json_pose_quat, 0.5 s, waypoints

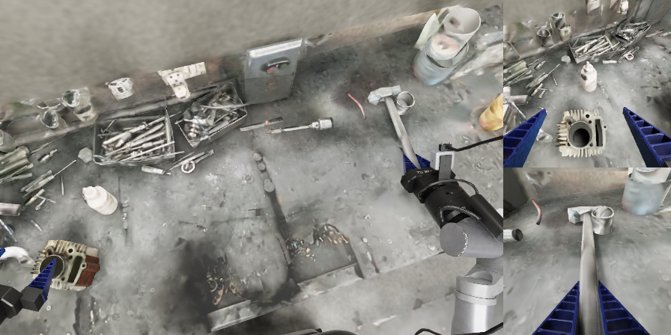R 449 -468 56, 89 -4 -45, -4 -100 0, 24. L 341 414 220, 76 -31 -57, -38 -93 1, 103. Camera 197 5 885, 34 -7 -94, -19 -98 0
{"right": {"position": [0.449, -0.468, 0.056], "rotation": [0.011, 0.852, -0.019, 0.523], "gripper": 0.024}, "left": {"position": [0.341, 0.414, 0.220], "rotation": [0.092, 0.870, -0.168, 0.454], "gripper": 0.103}}

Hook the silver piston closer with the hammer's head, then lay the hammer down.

{"right": {"position": [0.450, -0.413, 0.047], "rotation": [0.016, 0.844, -0.019, 0.535], "gripper": 0.000}}
